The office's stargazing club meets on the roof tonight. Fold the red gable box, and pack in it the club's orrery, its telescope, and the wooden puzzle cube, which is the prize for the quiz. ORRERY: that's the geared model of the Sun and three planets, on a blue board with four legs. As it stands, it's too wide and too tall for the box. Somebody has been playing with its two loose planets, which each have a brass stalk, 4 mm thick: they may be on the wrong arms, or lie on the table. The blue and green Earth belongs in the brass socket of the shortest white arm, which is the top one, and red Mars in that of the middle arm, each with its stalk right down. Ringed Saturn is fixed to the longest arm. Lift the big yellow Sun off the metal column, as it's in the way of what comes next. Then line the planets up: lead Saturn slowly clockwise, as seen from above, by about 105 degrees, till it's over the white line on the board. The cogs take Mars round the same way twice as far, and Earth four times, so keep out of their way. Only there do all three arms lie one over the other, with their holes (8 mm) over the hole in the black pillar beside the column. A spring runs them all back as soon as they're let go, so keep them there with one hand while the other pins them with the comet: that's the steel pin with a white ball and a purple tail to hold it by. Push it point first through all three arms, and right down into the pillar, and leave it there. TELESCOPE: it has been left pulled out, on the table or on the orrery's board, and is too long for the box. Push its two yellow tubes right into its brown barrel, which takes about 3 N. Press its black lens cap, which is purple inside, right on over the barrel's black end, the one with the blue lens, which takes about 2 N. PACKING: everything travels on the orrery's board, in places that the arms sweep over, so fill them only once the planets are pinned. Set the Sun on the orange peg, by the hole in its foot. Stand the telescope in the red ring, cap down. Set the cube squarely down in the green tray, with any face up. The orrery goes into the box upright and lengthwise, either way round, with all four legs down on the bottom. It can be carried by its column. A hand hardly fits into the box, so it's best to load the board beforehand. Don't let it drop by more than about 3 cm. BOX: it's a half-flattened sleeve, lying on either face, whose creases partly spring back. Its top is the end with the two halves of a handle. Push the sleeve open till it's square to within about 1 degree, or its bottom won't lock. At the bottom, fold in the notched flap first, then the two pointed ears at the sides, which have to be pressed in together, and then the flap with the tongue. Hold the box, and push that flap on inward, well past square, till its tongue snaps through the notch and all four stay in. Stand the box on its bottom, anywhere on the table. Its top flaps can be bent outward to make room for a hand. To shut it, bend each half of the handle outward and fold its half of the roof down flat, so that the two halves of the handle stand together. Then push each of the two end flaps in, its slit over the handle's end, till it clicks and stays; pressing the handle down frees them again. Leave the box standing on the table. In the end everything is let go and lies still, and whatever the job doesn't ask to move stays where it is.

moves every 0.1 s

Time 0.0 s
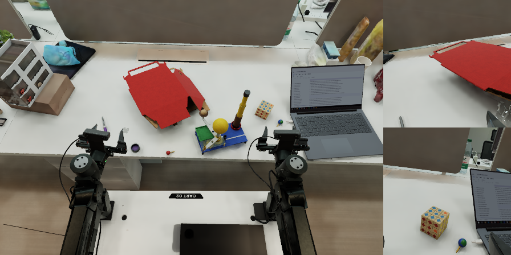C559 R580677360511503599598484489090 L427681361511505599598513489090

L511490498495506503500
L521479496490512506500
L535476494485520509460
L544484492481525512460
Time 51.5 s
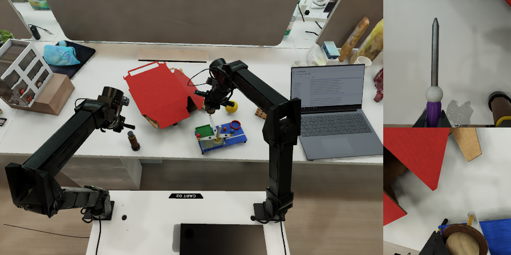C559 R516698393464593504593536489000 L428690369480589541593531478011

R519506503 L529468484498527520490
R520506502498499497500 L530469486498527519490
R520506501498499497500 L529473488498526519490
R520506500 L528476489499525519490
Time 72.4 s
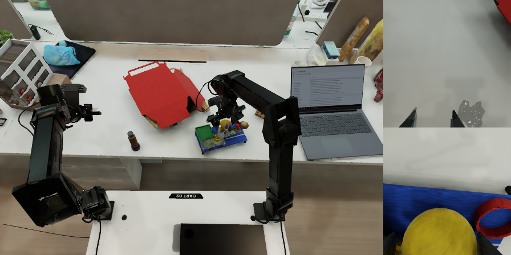C559 R536709379504599489592501539069 L402681378501577564600500499030

R501475502
R501464502
R506463503500494499500
R511467503500488499500
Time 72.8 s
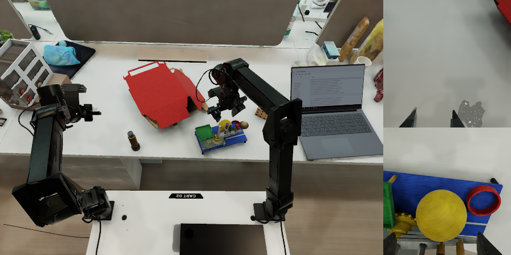C559 R535697381503600491590501543069 L402681378501577564600500499030

R521473507501477500517
R529476510502467500517
R532481511503463500509
R530483511503463500500
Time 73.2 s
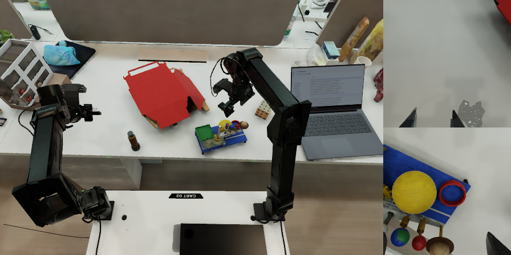C559 R545689386503600494569502573085 L402681378501577564600500499030

R529487512504462500500
R530491513504460499500
R530494513504461498500
R529497513504462497500
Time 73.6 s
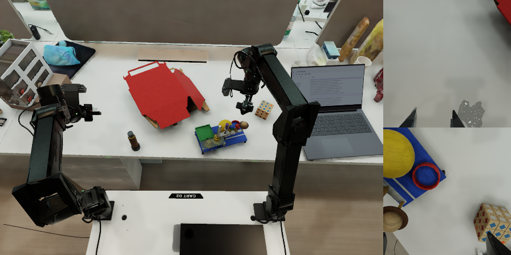C559 R555687390504600499528500596085 L402681378501577564600500499030

R529498514504462497500
R530500515504460496500
R530503514504461495500
R529505513504462494500
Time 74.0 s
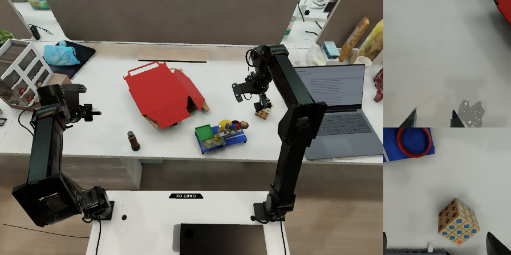C559 R565688395505600505481496598085 L402681378501577564600500499030

R529508514504462494500
R530512515503461493500
R530516516503462492500
R529520515503463491500
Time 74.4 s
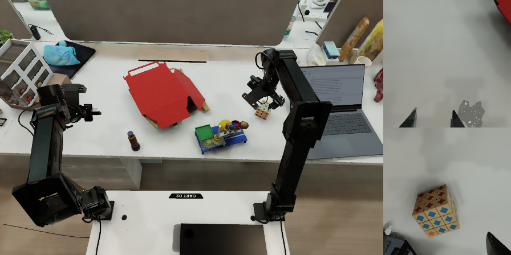C559 R575694400506599511438496578085 L402681378501577564600500499030

R526522514502467491500
R524521513502470492500
R515512508501482494500
R507504504501492497500
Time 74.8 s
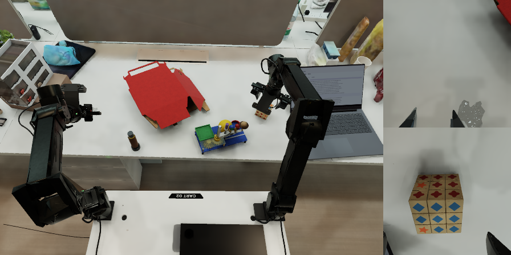C559 R582701403508599515417499556085 L402681378501577564600500499030

R502500501500497498500
R502500500
R502500499
R502499499
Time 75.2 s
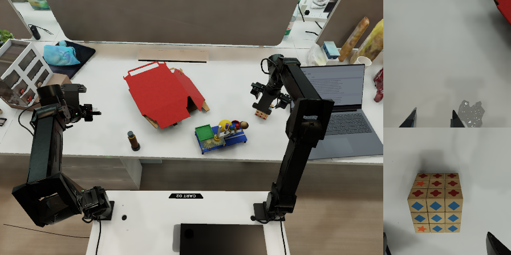C559 R582701404509599515417499555085 L402681378501577564600500499030

R502499499
R502499499
hold
hold
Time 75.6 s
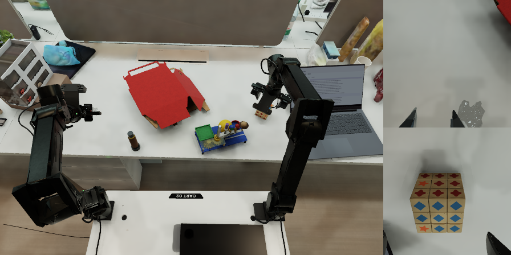C559 R583701403509598514416500555085 L402681378501577564600500499030

hold
R501506501
R502512502
R503520504
R503523504
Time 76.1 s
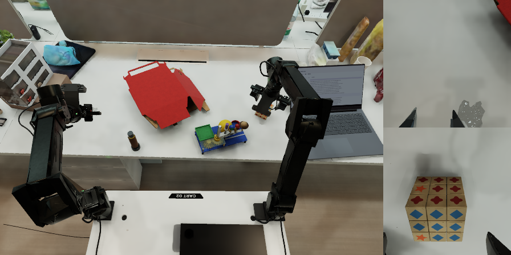C559 R583706404510598514416500554085 L402681378501577564600500499030

R503521504
R502513503
R502511503
R502511502
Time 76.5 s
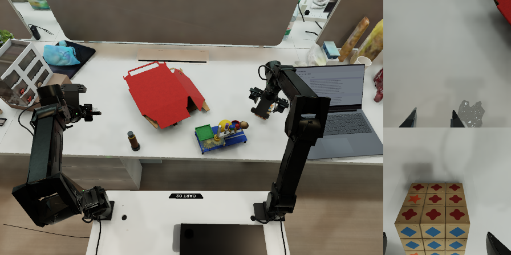C559 R583710405510598515416500554085 L402681378501577564600500499030

R502512502
R502511502
R501510502
R501508501
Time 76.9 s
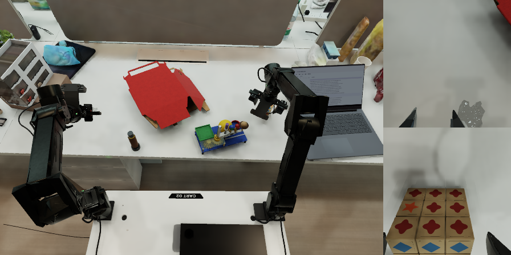C559 R583714406510598515416500554085 L402681378501577564600500499030

R501507501
R501508501
R501507500500501500463
R501505500500501500463
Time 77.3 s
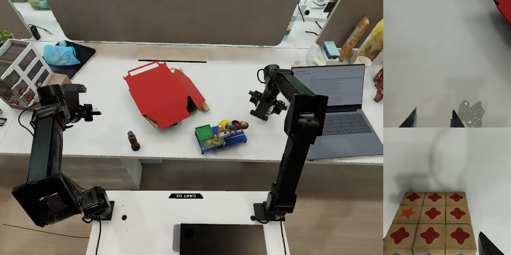C559 R584715406510598515416500554064 L402681378501577564600500499030

R501503500500501500477
R501503500500501500493
R501503500500501500493
R501503500500501500493
R501502500
R500502500
R500502500
R501502500
R500502500
R500502500
R500502500
R500502500
R500502500
R501502500
R501502500
R500502500
R499490500
R498477500
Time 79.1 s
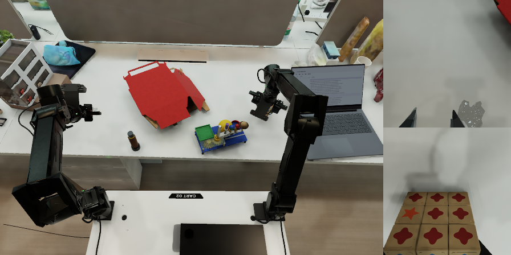C559 R584714406510598514416500555056 L402681378501577564600500499030

R481463503500505500490
R464455506501509500490
R444456501500513501490
R437462493498516502490
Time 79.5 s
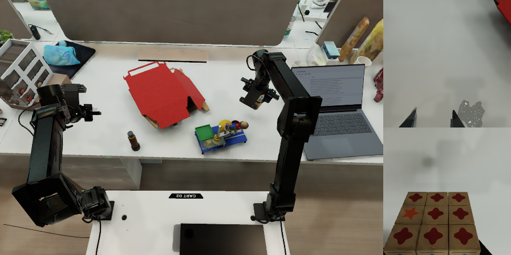C559 R568698409511598516423499564056 L402681378501577564600500499030

R437471483497519501490
R439477477498520500490
R442484471498521500490
R442487468499521501490
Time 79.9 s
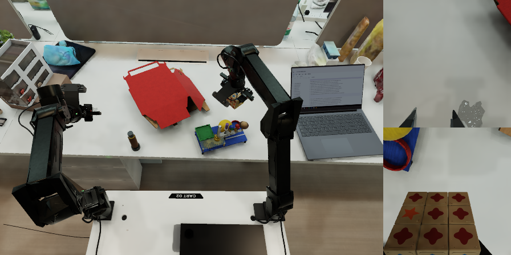C559 R543690401514598511439500579056 L402681378501577564600500499030

R444492464499521500490
R446496460499520500490
R449506453499520500490
R452513447499520500490
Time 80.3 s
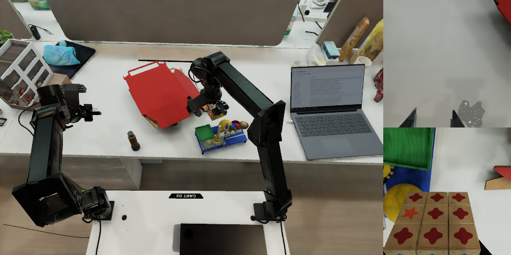C559 R522692385518598506458502591056 L402681378501577564600500499030

R464517453500517501490
R474517462502513502490
R489515480502509502490
R499513492502505502490
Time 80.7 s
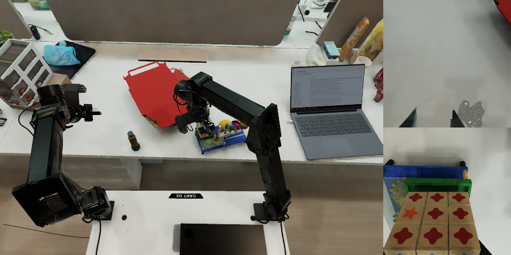C559 R514700372519598504470502595056 L402681378501577564600500499030

R501505498501502502490
R499498500
R500495500
R500495499
R500495500
R500495500
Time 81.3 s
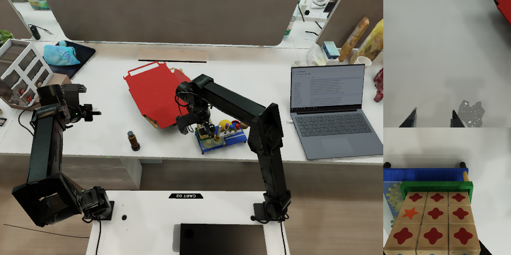C559 R514701372518598505472501596056 L402681378501577564600500499030

R500496499
R500497498
hold
hold
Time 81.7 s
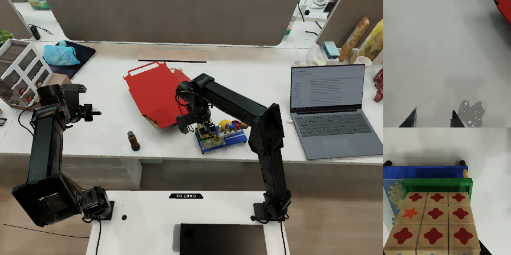C559 R514700372517598505472500596056 L402681378501577564600500499030

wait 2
R499500500
hold
R499500499
R498500499500499501490
R498503499
R499506500
R499509500
R499509500
